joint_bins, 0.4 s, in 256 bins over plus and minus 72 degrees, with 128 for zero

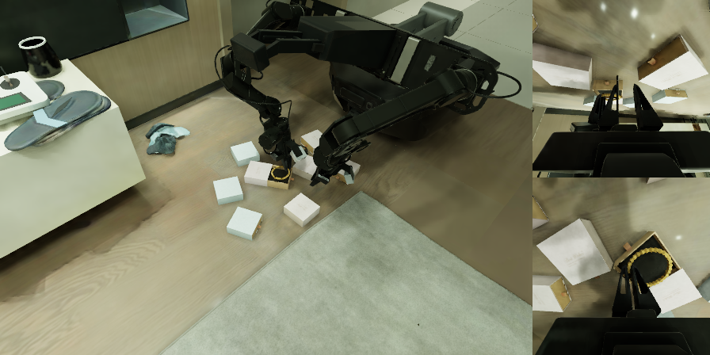R joints 44 123 -72 -31 -29 -67, 216 -12 55, -1 22 -98, 99 -15 -5, 7. L joints -31 120 -35 -83 10 -130, 209 112 75, 24 -35 -91, 82 58 0, 23. Camera 862 617 948, -45 -52 -73, -76 65 0

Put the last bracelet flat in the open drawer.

126 130 124 129 130 127 0 128 128 128 128 128 128 59
